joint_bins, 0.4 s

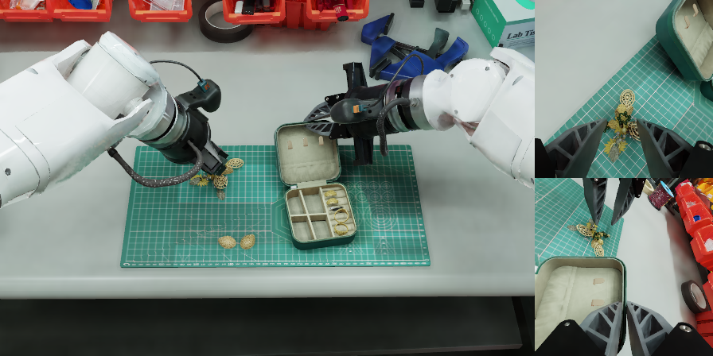R joints -159 61 126 -56 67 -32 39, 642 -100 79, 36 71 -61, 82 8 57, 4. L joints -22 -63 34 -69 -95 44 -23, 601 57 52, 30 -36 -89, -77 -63 0, 30. Camera 2 0 850, 57 -3 -82, -4 -100 0

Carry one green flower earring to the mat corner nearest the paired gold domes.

131 138 127 134 134 148 141 9 128 128 128 128 128 128 128 92
